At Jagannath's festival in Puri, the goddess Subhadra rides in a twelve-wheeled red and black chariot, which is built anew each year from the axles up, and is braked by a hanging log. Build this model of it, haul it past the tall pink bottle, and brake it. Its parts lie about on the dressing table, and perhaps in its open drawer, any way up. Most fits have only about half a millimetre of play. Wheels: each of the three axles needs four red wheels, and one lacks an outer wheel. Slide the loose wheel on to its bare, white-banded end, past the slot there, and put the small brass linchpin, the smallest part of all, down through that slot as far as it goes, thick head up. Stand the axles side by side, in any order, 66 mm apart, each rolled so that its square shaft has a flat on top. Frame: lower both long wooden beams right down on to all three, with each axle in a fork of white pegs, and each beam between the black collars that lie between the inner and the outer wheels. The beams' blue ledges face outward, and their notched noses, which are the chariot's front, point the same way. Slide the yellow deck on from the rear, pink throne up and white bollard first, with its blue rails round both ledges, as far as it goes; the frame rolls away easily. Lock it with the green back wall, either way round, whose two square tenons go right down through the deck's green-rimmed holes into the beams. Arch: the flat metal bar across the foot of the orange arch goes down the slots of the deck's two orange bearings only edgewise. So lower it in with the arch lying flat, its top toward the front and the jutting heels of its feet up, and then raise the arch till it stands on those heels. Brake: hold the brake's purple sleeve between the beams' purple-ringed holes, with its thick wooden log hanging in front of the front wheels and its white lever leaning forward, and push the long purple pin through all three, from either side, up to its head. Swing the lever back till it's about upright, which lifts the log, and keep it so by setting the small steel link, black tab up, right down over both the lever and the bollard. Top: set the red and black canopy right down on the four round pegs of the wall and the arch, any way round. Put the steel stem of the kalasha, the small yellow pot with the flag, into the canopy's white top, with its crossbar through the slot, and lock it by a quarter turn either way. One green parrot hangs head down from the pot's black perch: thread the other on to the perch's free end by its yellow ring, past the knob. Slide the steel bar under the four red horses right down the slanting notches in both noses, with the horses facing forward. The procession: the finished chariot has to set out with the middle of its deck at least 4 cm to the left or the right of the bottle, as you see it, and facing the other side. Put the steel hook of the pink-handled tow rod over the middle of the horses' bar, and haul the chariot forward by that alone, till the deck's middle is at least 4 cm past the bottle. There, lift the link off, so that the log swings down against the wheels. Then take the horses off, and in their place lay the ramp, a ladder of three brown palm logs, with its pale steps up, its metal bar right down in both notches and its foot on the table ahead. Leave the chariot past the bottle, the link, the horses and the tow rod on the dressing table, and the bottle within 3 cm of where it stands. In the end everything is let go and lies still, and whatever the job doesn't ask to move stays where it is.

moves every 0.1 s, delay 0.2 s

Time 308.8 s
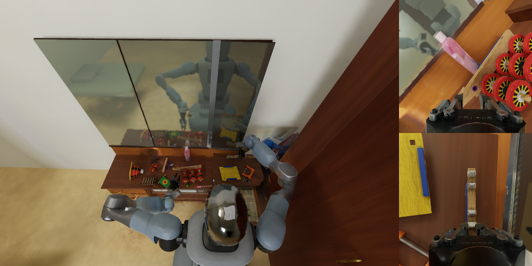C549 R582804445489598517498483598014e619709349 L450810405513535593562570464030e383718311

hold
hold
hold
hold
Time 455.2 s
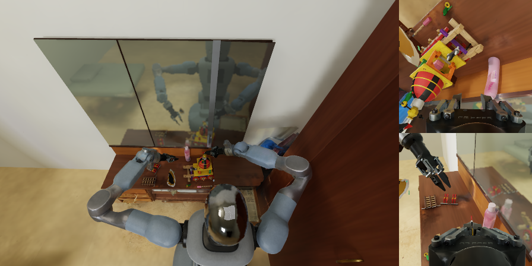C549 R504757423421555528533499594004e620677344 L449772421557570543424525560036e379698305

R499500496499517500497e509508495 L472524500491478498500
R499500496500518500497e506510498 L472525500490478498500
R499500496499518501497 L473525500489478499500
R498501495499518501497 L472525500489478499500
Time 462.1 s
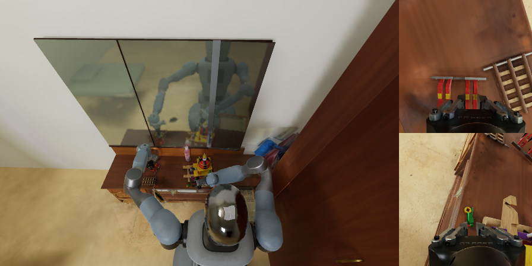C549 R478826389446581522479462590017e585704364 L389826424499600501463500407021e401713342

R495509503 L529470485499483494490
R492511502e500521498 L532475488500485494490
R492511502e503525497 L529488492500490497490
R493512503 L524496490500490499490
R493511504500501500500 L522495490500489499490
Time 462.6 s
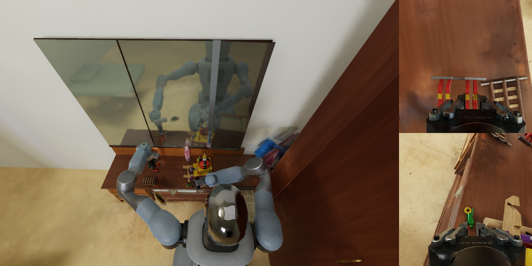C549 R476829390447582522479462590017e584708364 L398817420504600500483501401021e395709336

R493507503 L522501491500489499490
R495504501e504516496 L521507492499490501490
R498501501501501500483e509516495 L520512490499490502490
R499501499500501501483 L520513490499490502490
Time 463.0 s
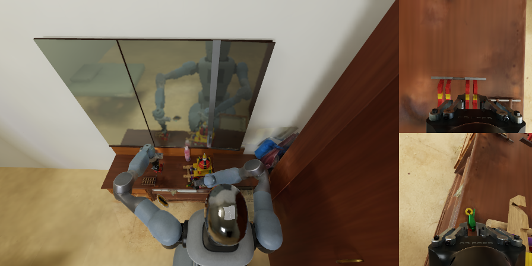C549 R474833391447582522479462590017e583714363 L406817417504600501500501400021e393708333

R499500498500500501487 L521516489499489502490
R500500499499500500487 L520517490499489502490
R500500499499500500487 L519516490498491502490
Re505509497 L515513492499493502490
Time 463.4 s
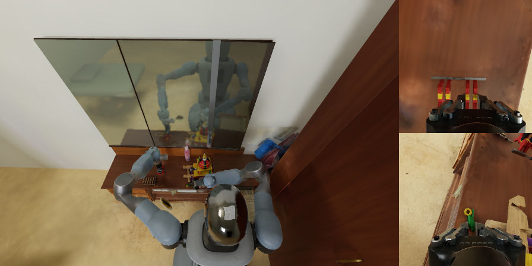C549 R474833391447581523480461590014e586718362 L413821413501600501517500401021e393710333

Re506510496 L509513496500496501490
L504514497
R501492497 L501510499499500500514
R502485493 L499504500500500500514
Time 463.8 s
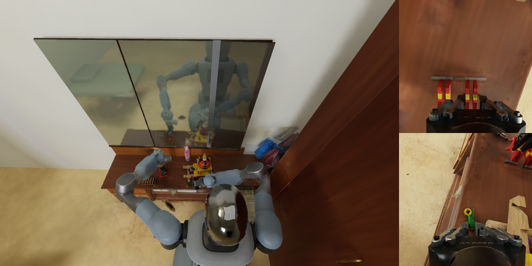C549 R474833391447581523480462590014e587719362 L418826411499600500526500403021e394712334

R502477486 L500502500500500500512
R501474481e517495496
R499476480e515496496
R498478481
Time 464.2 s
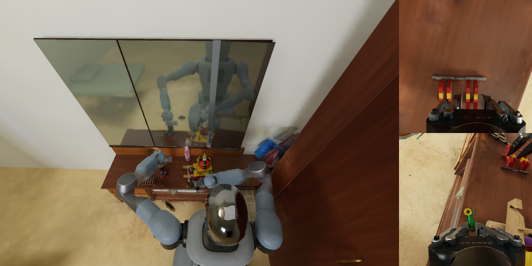C549 R475827387447582523481462591014e590716362 L418828411499600499526500403034e395713334

R499484487 L500501499502500492500
R499488492 L500500500504500483500
R500494498 L492500499505498481500
R500496501e498492502 L493501500505498482500
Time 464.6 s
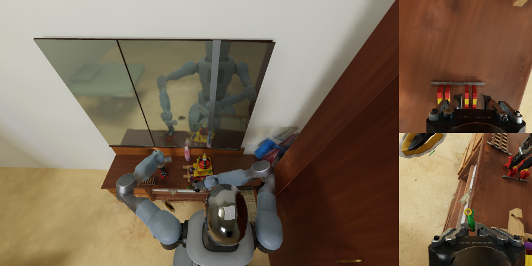C549 R475821381447582522480462591014e593714361 L420828411508600501524499403034e393714332

R500498502e496491503 L496501499505499481500
R499497501 L495501500505499481500
R498498500 L491501499504499482500
R498498500 L493501499504499482500
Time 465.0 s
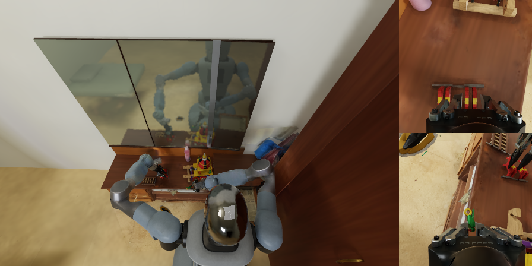C549 R476820381447582523481462591014e593711361 L420827411536593509525500403034e389716325

L493502500504499482500
Re496493502 L494503499504499481500
Re495491503 L492503499503498485500e510526503
L490505499502498490500e510523503
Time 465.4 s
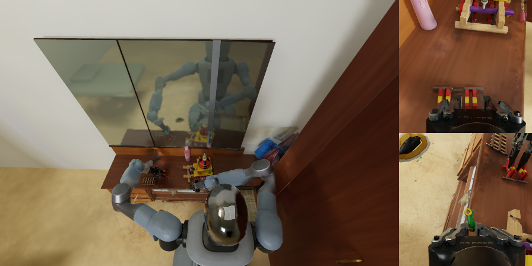C549 R475820381447582523481462591014e593711361 L420826411561578515524500403034e390722324

L496501501503499491500
L497502501502499493500
L496502500501499496500
L496502500
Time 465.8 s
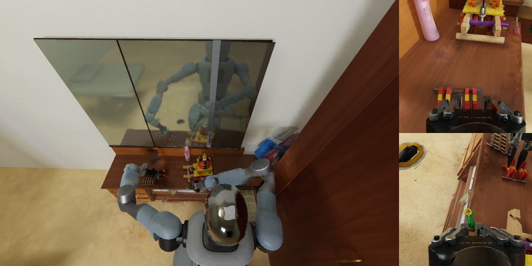C549 R475819381447582523480462590014e592710362 L419827411573566518525500403034e394730325

hold
Re496495502
Re497495501
hold
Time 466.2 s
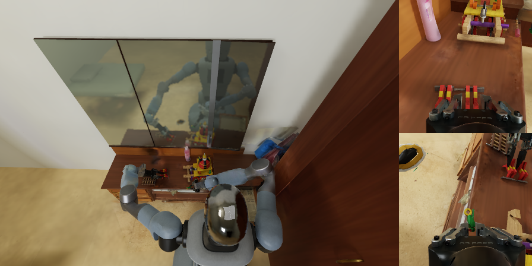C549 R475820381447582523480462590014e592709362 L417827411574564519525500403034e395733326

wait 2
L501502500
L501503500500499499500
L502504500
L501504500
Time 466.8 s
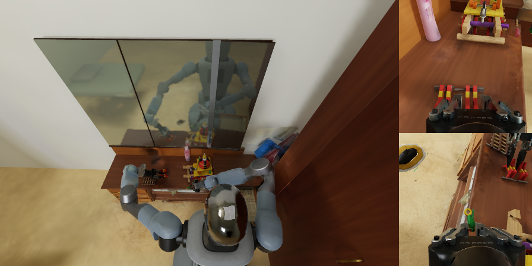C549 R475820381447582523480462590014e591708362 L418828411574564520526500403034e395733327

L501501501500500500466
L500500501500500500466
L499500500500500500477
L500500500500500500480
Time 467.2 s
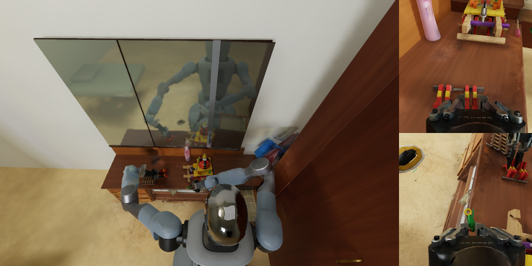C549 R475820381447582523480462590014e591708362 L418829411575564520526499403022e396734327

L500500500500500500480
L500500500500500500480
L503487500
L506475500
L505479500
L506492500
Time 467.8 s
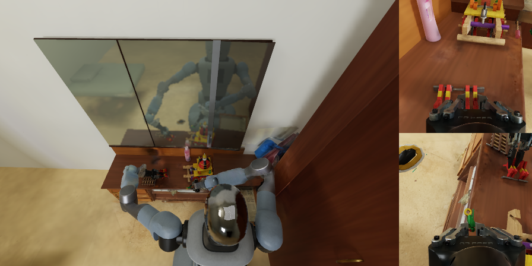C549 R475819381447582523480462590014e591708362 L418826411574564520527499404021e395732326

L503500500
hold
hold
hold
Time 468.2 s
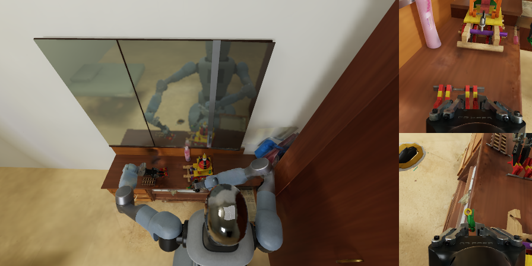C549 R475819381447582523480462590013e591708362 L420822411575563520526500403021e391729323

hold
L509493499500501502490
L517486498499502504490
L525479498500503503490
L528479498500503502490
L536473495499503505490
L544466495498504507490
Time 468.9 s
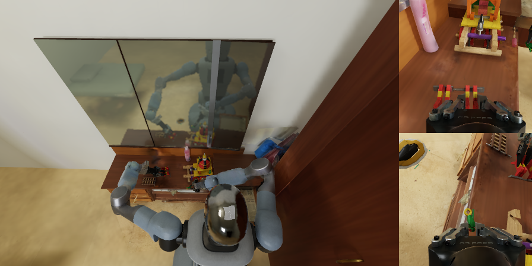C549 R475819381447582523480462590013e591708362 L425818410572568518525499403021e388723320

L553461496499506507490
L554464496499506509490
L545477496499505510490
L537487498499505509490e505501509
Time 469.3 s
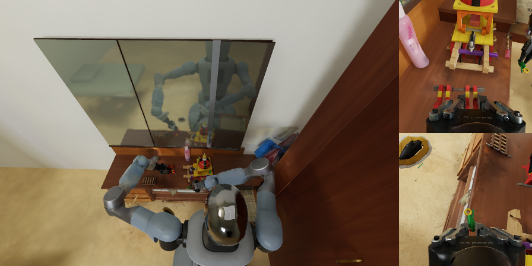C549 R475819381447582523480462590013e591708362 L440806409564576512521498402021e385716317

L530495498499504510490e507505512
L531494500499503509490
L529500500499504510490
L527505502499504512490
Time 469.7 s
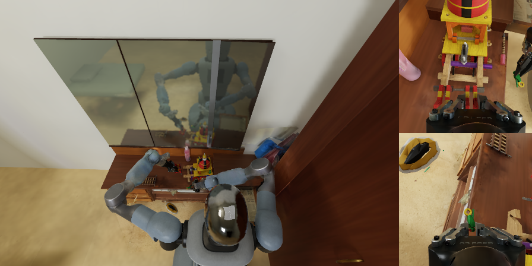C549 R475819381447582523480462590013e591708362 L453802408552585507517498401021e387715321

L523508500499503510490
L520506500499503508490
L510504500500502506490
L508501500500502503490
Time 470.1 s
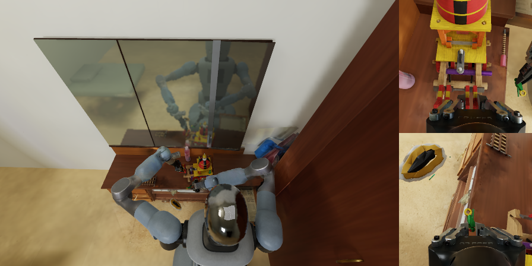C549 R475819381447582523480462590013e591708362 L462804409538592504513499401021e391715329

L503501500
L503500500
L500500500
hold
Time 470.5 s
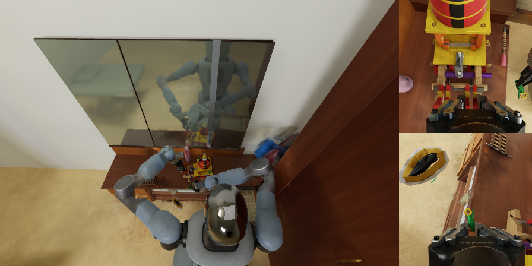C549 R475819381447582523480462590013e591708362 L465805409534594503511499401021e394715332

L499502500
L499503500
L499504500
L500505500
L500505500501500500490
L500505500
L499504499
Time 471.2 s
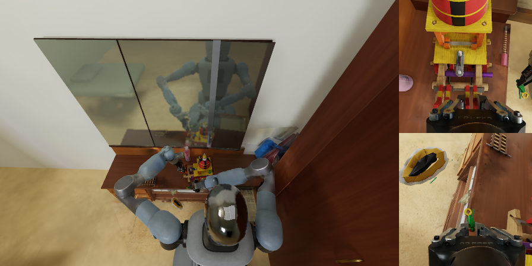C549 R475819381447582523480462590013e591708362 L465806410534594503512499401021e394716332

L499504499
L498504499
L497504499e499494500
L496504500e499494500
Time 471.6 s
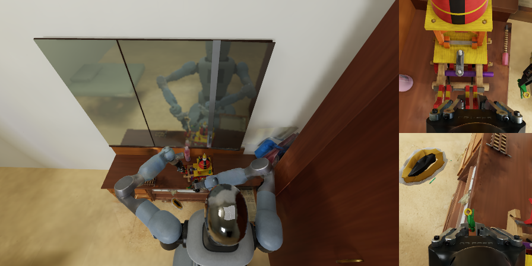C549 R475819381447582523480462590013e591708362 L465807409534594504511500401021e393716332

L495503500
L496504500
L495504500
L496504500
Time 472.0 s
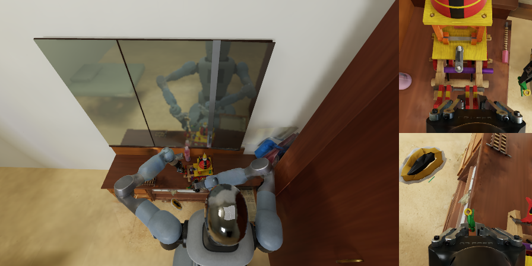C549 R475819381447582523480462590013e591708362 L464809409534594504511500401021e393715332

L496505499
L496505499
L496504499
L496504500
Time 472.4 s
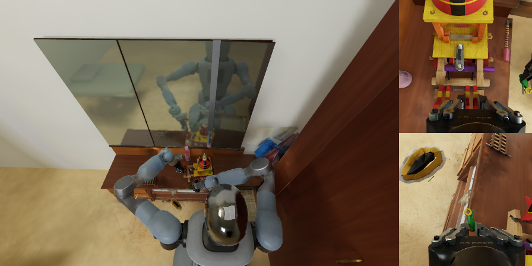C549 R475819381447582523480462590013e591708362 L462810409534594504511500401021e393715332

L495505500
L496505499
L497503499e499495500
L498502499e500495501
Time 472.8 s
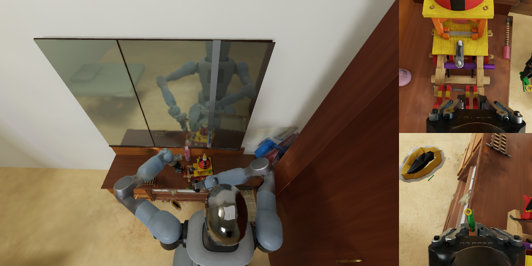C549 R475819381447582523480462590013e591708362 L461811409534594504511500401021e393715331

L500500500
L500500500
hold
hold
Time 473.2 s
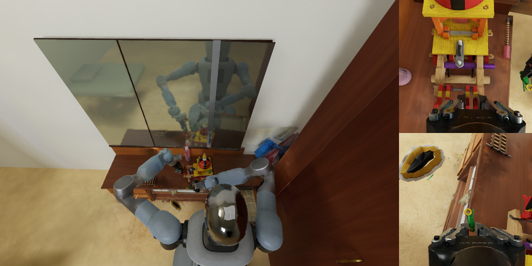C549 R475819381447582523480462590013e591708362 L461811409534594504511500401021e393714331

hold
L495501499
L491501499
L484501498
L480501498
L478501498
